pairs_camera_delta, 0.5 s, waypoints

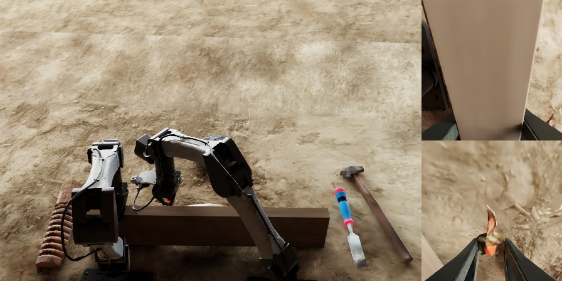R -131 190 1640, 2 77 64, 20 -63 75, 31. L -270 219 1513, -1 77 64, 2 -64 77, 40. Camera 1266, 0 -76 -65

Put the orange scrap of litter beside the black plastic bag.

R: position x=+61 y=-73 z=+95 rotation rx=+13.7 ry=-0.1 rz=+12.6 grip=-6 | L: rotation rx=+0.0 ry=+0.0 rz=+0.1 grip=-40
